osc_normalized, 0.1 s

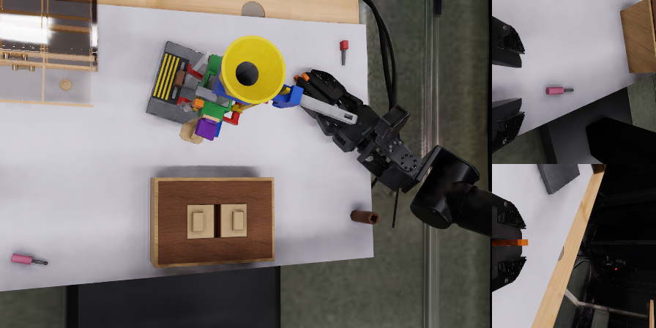R 488 -188 54, 73 57 -38, 62 -79 0, 8. L 199 395 79, -17 -58 -79, -97 26 1, 39. Camera 292 202 876, 4 -30 -95, -1 -95 30

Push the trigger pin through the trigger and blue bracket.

[0.000, 0.000, 0.000, 0.000, 0.000, 0.000, 1.00, -0.017, 0.004, -0.002, 0.000, 0.000, 0.000, 0.08]
